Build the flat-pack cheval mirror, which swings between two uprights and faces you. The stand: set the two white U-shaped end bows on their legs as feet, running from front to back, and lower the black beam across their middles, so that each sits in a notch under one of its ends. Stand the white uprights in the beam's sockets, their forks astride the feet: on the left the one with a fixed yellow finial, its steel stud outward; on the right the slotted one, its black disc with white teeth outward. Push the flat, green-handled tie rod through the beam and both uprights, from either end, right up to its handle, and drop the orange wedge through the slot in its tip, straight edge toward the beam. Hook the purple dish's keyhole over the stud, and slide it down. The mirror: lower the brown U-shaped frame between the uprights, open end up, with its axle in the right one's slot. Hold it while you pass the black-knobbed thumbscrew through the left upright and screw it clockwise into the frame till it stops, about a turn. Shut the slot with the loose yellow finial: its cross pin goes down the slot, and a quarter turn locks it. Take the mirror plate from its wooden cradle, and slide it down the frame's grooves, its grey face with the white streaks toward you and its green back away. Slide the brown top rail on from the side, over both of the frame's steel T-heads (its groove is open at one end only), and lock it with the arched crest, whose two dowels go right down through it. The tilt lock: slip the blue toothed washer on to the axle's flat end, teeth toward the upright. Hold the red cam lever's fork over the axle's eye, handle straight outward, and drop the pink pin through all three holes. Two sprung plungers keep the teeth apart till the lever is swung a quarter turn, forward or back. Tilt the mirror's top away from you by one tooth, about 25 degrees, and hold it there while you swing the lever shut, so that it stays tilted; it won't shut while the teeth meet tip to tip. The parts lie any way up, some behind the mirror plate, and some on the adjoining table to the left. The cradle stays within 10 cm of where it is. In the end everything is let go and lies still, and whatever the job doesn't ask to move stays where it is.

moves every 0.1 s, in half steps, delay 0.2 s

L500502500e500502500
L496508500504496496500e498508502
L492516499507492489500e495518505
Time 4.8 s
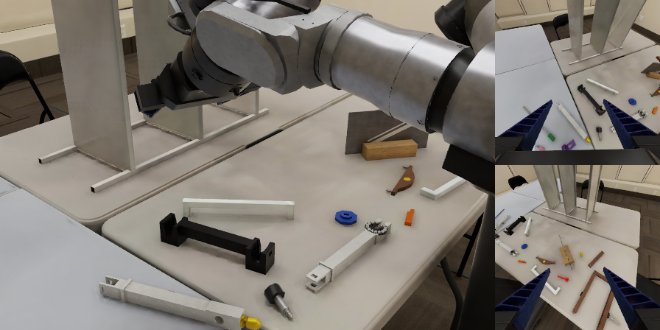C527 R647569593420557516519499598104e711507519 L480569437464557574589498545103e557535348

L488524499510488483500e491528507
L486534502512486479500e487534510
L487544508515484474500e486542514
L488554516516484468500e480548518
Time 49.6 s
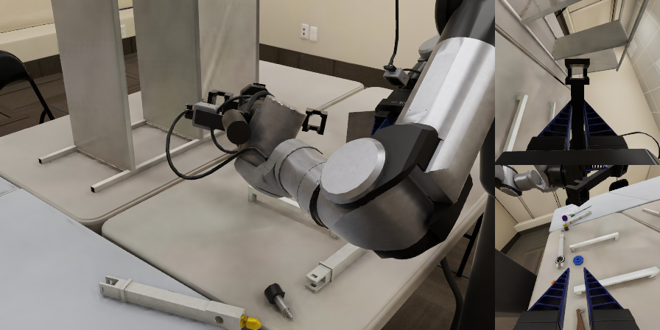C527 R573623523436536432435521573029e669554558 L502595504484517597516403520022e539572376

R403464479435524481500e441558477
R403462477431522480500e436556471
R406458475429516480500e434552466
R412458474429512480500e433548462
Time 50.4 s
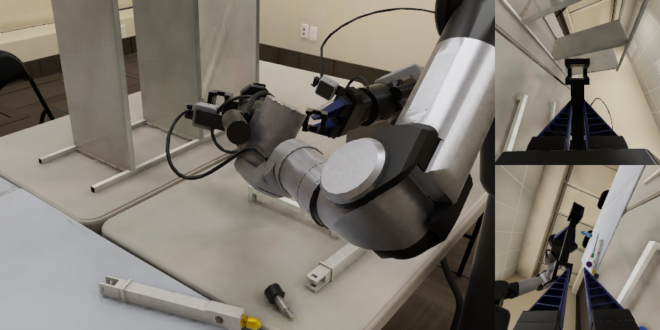C527 R533606511420489441472594520029e643577545 L502595504484517597516403520022e539572376

R458472485457500491500e460516470
R470482487469500492500e471510477
R483492492483500494500e484506488
R492498499494500499500e491502495
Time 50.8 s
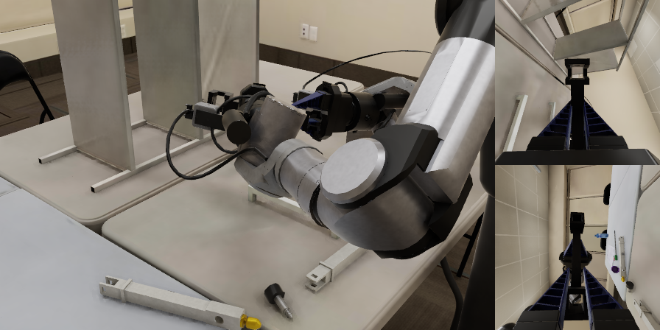C527 R523599507419477447482597485029e634581539 L502595504484517597516403520022e539572376

R496502502
hold
hold
hold
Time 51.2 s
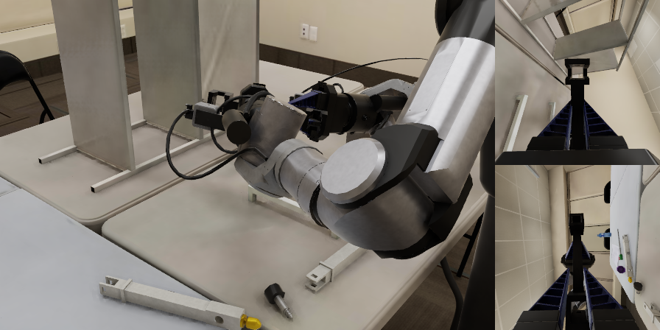C527 R521599506418475448483597480029e632582537 L502595504484517597516403520022e539572376

hold
R491498493500500500506
R482496488500500500506
R478496486
R481498490
R489500495
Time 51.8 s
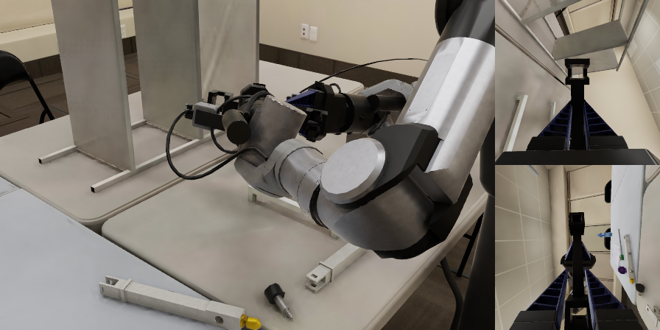C527 R519598505418475448483596479034e630582536 L502595504484517597516403520022e539572376

R491500495502500500505
R487500493502500500505
R487498491
R487500491
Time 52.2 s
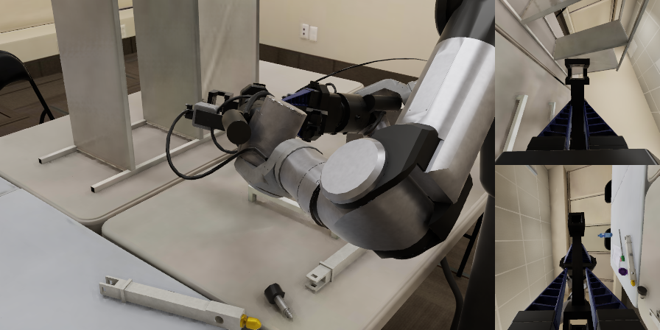C527 R516597503419475448483596480038e628582536 L502595504484517597516403520022e539572376

R489500493
R491500493
R491502495
R491500495
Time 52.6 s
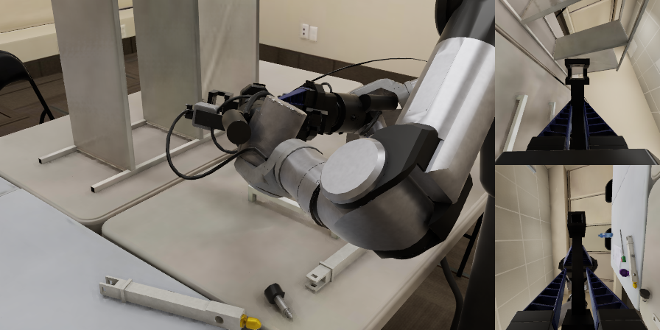C527 R514596501419475448483596480039e626581535 L502595504484517597516403520022e539572376

R492500497
R494500497
R494502497
R493502495
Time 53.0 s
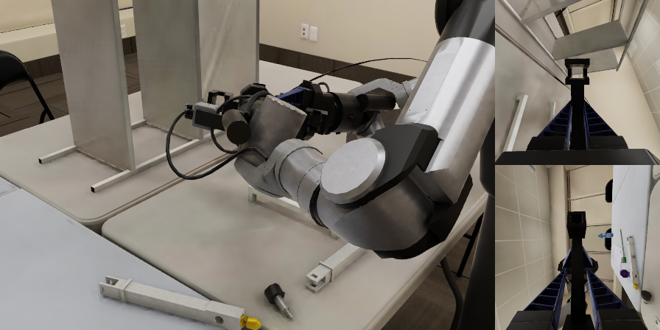C527 R512596501419475448483596480039e625581534 L502595504484517597516403520022e539572376

R493500495
R494500497
R494500497
R494502497
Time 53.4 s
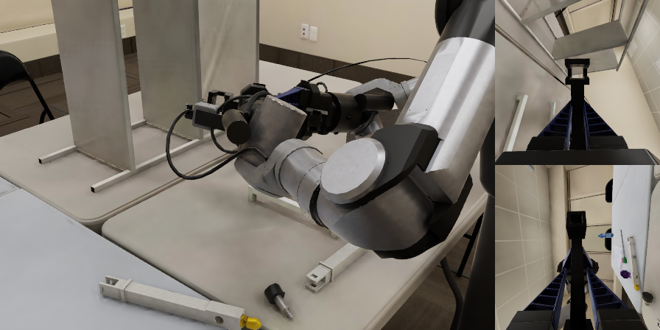C527 R511596500419475448483596480039e624581534 L502595504484517597516403520022e539572376

R491502495
R491500495
R496500496
R498502500500502500461
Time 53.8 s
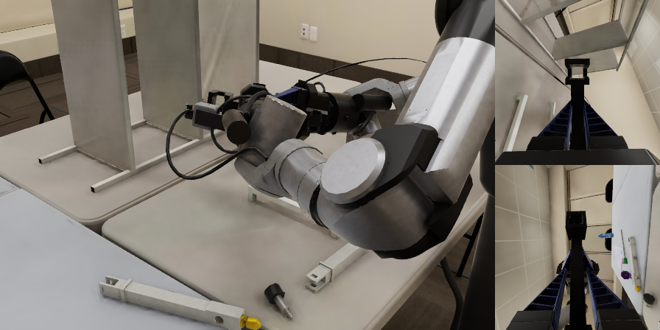C527 R510595499419475448483596480039e622581533 L502595504484517597516403520022e539572376

R500502500500500500461
R500502500500500500476
R500500500500500500479
R500500500500500500479
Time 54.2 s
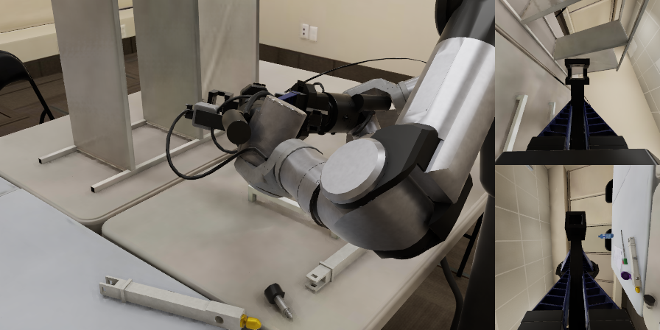C527 R509595499418475448483596480022e622581533 L502595504484517597516403520022e539572376

R500500500500500500479
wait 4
L500500500500500500514
L500500500500500500512
L500500500500500500509
hold
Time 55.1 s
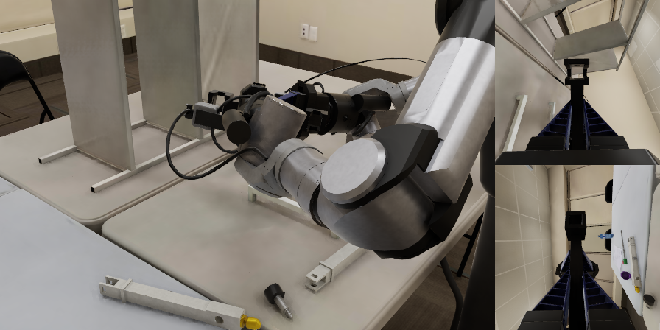C527 R509596499418475448483597480022e622581533 L502595504484517597516403520028e539572376

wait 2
L503500488
L503498475
L505498473
L502498484
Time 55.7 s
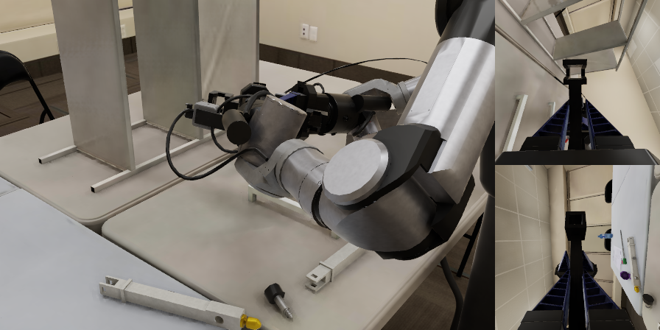C527 R509596499418475448483597480022e622581533 L502594503484517597516403519032e539572375

L503498488
L502498486
L504500485
L503500490
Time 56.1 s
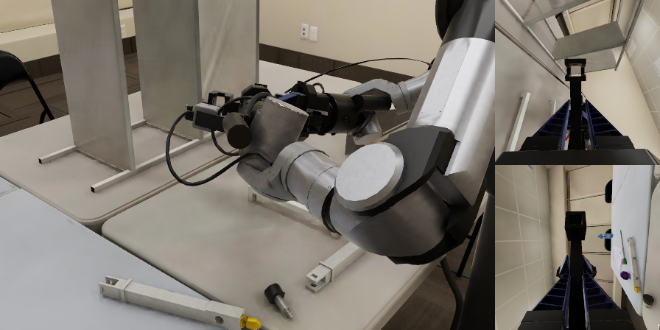C527 R509596499418475448483597480022e622581533 L503593499484517597516403519032e542572372

L503500490
L503500490
L503500490
L501500492
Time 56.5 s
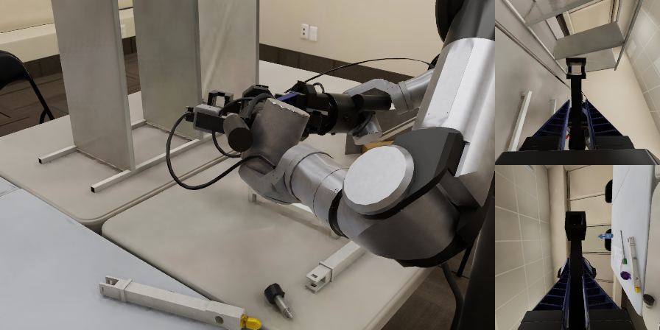C527 R509596499418475448483597480022e622581533 L503593497484517597516403519032e544572371

L502500496
hold
hold
hold
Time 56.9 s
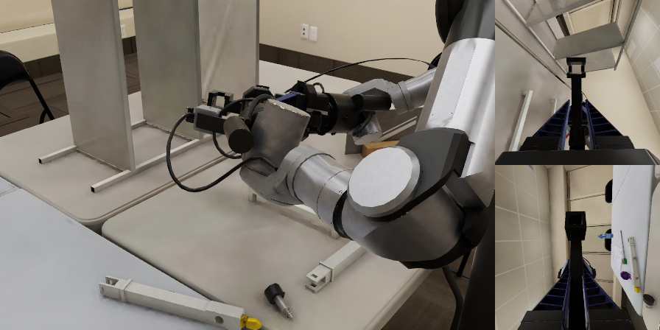C527 R509596499418475448483597480022e622581533 L503593496484517597516403519032e544572370

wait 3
L509534489488510501500e484484498
L524588463468530502500e459460495
L520592451468532502500e457456497
L503544471484514502500e478478501
L497510494
hold
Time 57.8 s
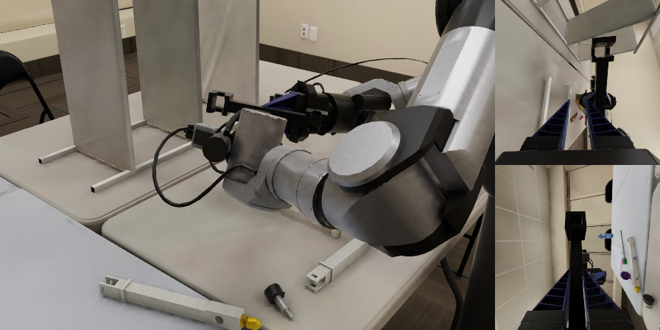C527 R509596499418475448483597480022e622581533 L507606489500533594522408532032e539565369

hold
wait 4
L511512495498506498500e496500502
L538540481490520497500e489494505
L562564462479536496500e477486509
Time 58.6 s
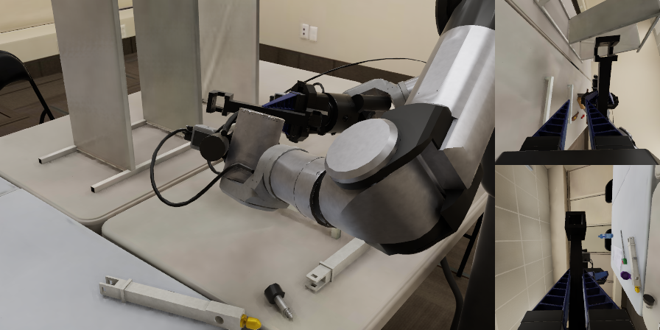C527 R509596499418475448483597480022e622581533 L508607489501534594522408533032e538564369

L570568447477542495500e473480511
L558554443483536494500e475480509
L535534458489524495500e485486506
L512514482496508498500e494494503
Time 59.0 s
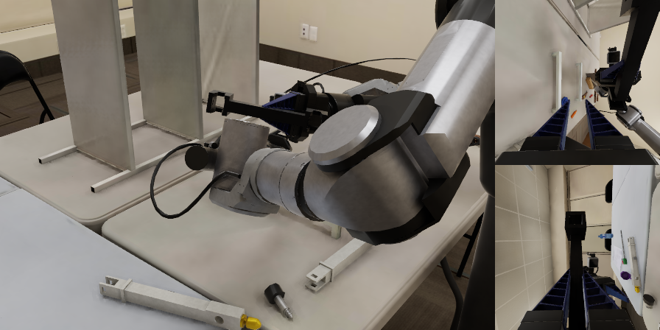C527 R509596499418475448483597480022e622581533 L521619480526545585529412538032e534562371

hold
hold
hold
hold
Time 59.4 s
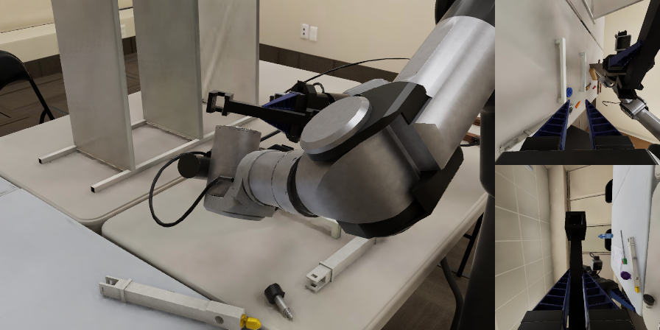C527 R509596499418475448483597480022e622581533 L523622477532548582531413539032e532560371

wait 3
R501506492508498499490e500498504
R505522475529494503490e500488516
R516546462557486507490e496474533
R529574456582478511490e495460545
R543594469597474517490e496450555
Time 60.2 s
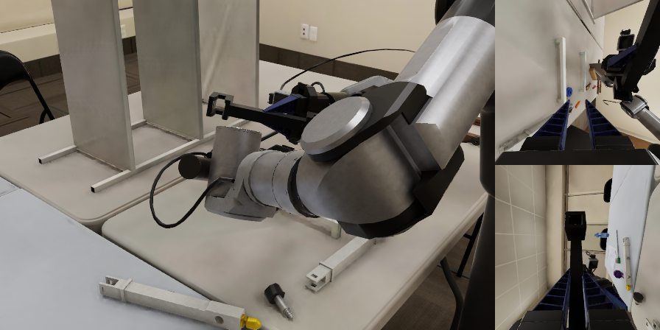C527 R510599495421482442481598495022e622579535 L523622476532548582531413539032e532560371

R558612493606468524490e497440559
R570622526610462525490e499432557
R576620562608458526490e504428554
R577604588600456527490e508430549
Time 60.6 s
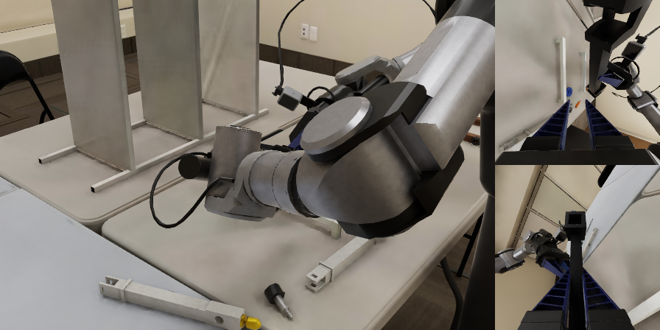C527 R518616490433514427465580548022e621570545 L523622476532548582531413539032e532560371

R570584602587460524490e511434543
R562562599571466520490e514442535
R548542581552472514490e511454525
R530522551531484506490e508472513
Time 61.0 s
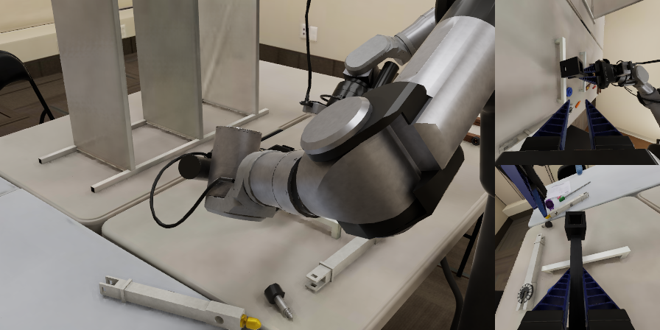C527 R534638506448555435434522572022e623556555 L523622476532548582531413539032e532560371

R511508525512494503490e505488505
R501502510
R499504508
R497504508
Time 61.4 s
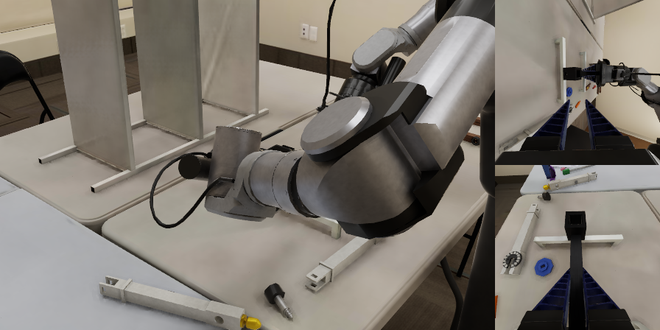C527 R541643516453567443423501564022e624549558 L523622476532548582531413539032e532560371

R497504510
R499502510
R499502508
R499502508
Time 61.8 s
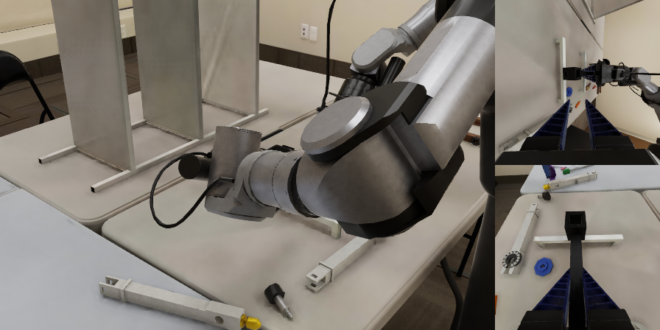C527 R541643516453567443423501564022e624549558 L523622476532548582531413539032e532560371

R499502508
R499502508
R499502508
R499502508
R498502504
R498502504
R498502504
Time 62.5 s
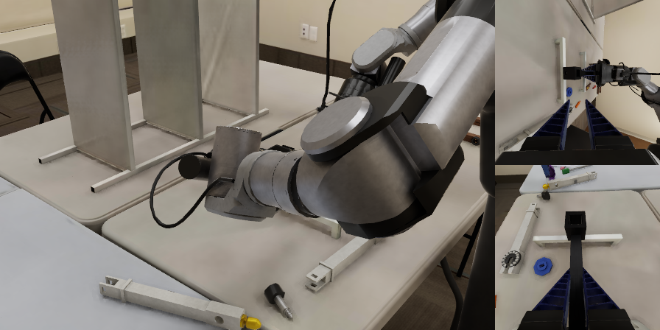C527 R541643517453567443423500564022e624549558 L523622476532548582531413539032e532560371

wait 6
R500502500
R500506500
R500506500
R500506500
R500506500
R500508500
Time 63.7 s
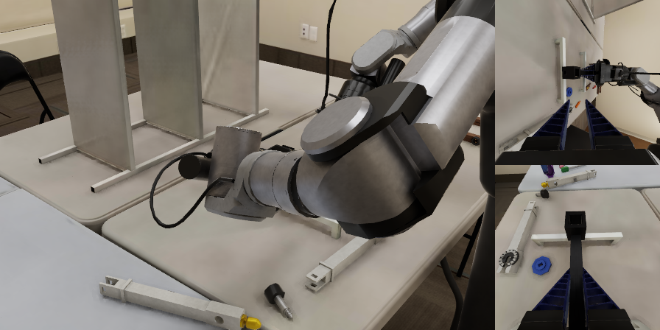C527 R541644517452567444424500564022e624550558 L523622476532548582531413539032e532560371

R500508498
R502506498
R502506500
R500506500
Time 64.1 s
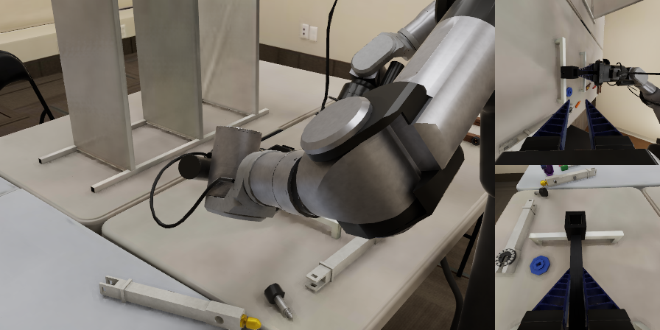C527 R541646517452567444424500564022e624552557 L523622476532548582531413539032e532560371

R500506498
R500506498
R502506498
R500506498
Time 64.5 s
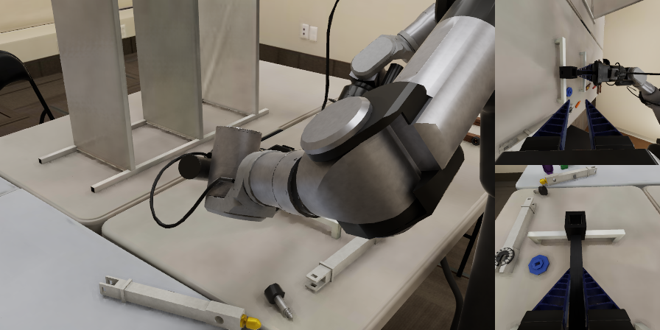C527 R540648518452568444424500564022e624553557 L523622476532548582531413539032e532560371

R500506500
R500504500
R500506498
R500506498
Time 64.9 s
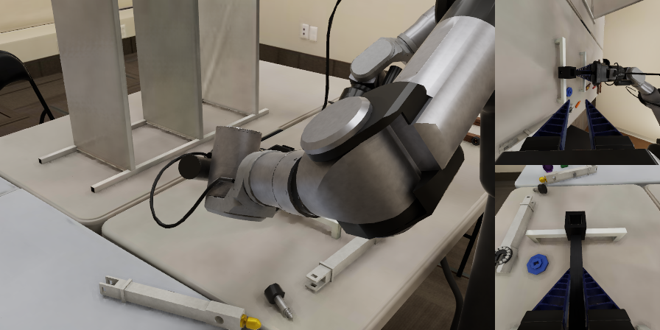C527 R541649518452568444423500564022e623554556 L523622476532548582531413539032e532560371

R502506498
R502506500
R500506498
R500506498
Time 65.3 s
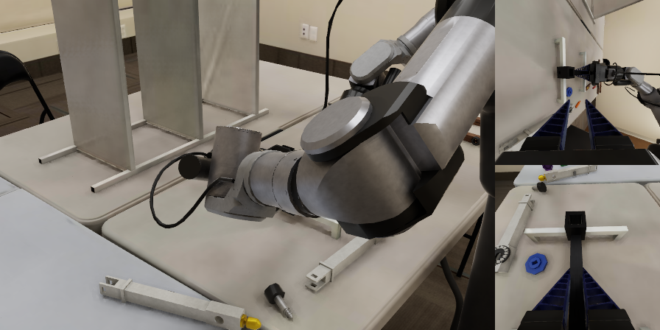C527 R541650518452568444423500564022e623555556 L523622476532548582531413539032e532560371

R500506498
R502506500
R500506498
R500506498
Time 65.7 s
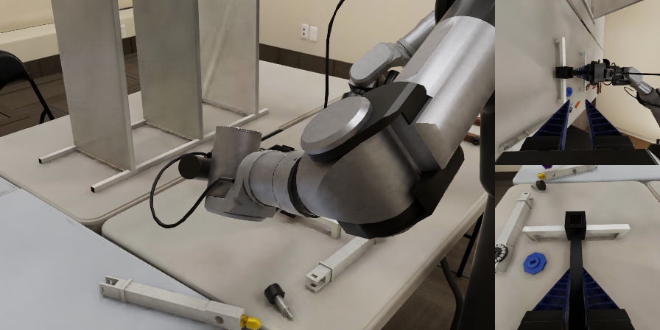C527 R541652518452568444423499564022e623556555 L523622476532548582531413539032e532560371

R502504498
R502506500
R500506498
R500506498
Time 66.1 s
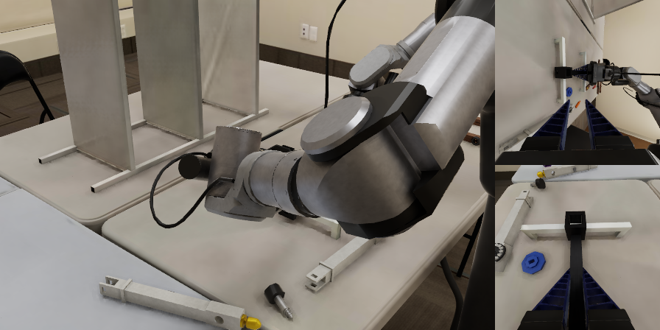C527 R541653518452568444423499564022e623557554 L523622476532548582531413539032e532560371

hold
hold
hold
hold
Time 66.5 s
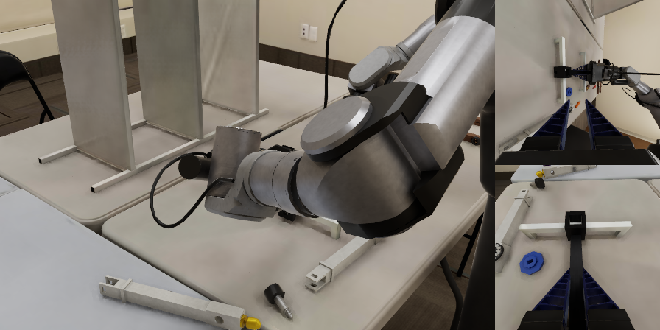C527 R540654518452567444424499564022e623558554 L523622476532548582531413539032e532560371

R500500500
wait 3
R500500500500500500520
R500500500500500500520
R500500500500500500516
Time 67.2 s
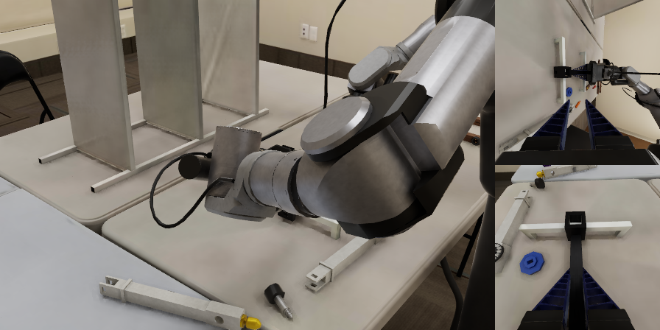C527 R540654518452567444424500564023e622558554 L523622476532548582531413539032e532560371

hold
hold
hold
hold
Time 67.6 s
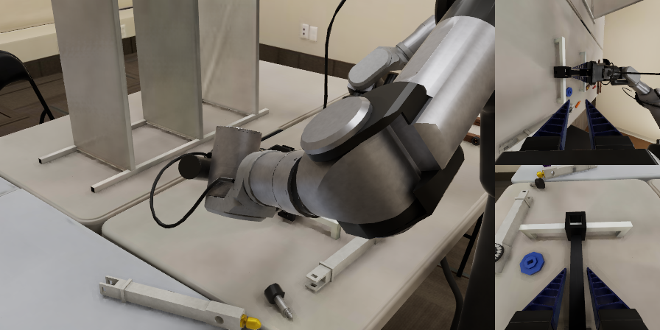C527 R540654517452567443424500564041e623558554 L523622476532548582531413539032e532560371

R510486513
R519474524
R523466527
R525466521
R516480512
R504494502
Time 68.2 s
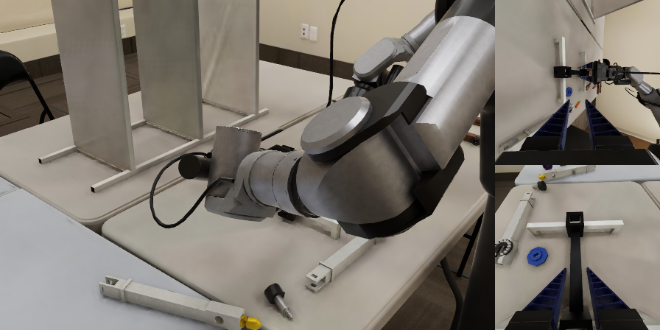C527 R544649522452567444424500565041e626554557 L524622476532548582531413539032e532560371

R502498496
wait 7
L500502498498500500500e500500500
L502508496494498501500e505504495
L501516492490496503500e515508490
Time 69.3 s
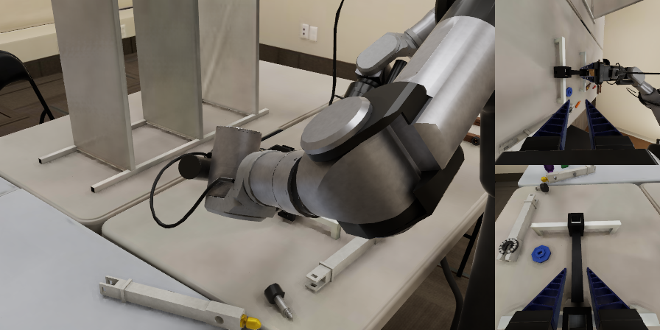C527 R545647523452567443424500564041e628552559 L524622476532548582531413539032e532560371

L501520490491492507500e524514485
L493520489489486509500e532514480
L484518486487482512500e538514479
L472512483489478513500e540514477
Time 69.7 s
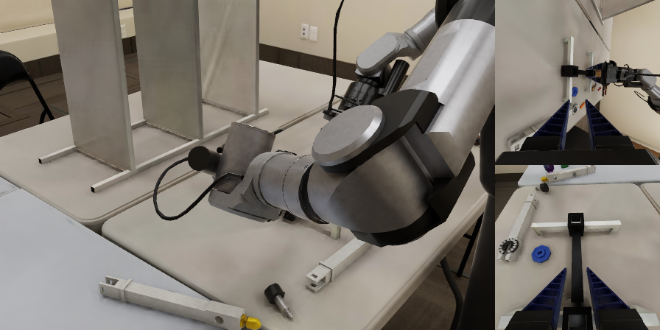C527 R545647523452567443424500564041e628552559 L523626474526555579531418547032e536562369

L463506480492476515500e542512477
L455500477492474517500e542510479
L453492477494474517500e540508481
L457488479498478514500e534504484
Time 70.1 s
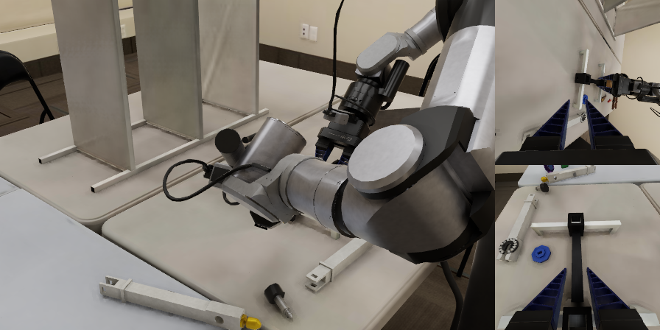C527 R545647523452567443424500564041e628552559 L516629470506564577531426559032e544564364

L466488484499482512500e525502487
L479492488499490508500e515502492
L494494497e506502497
hold
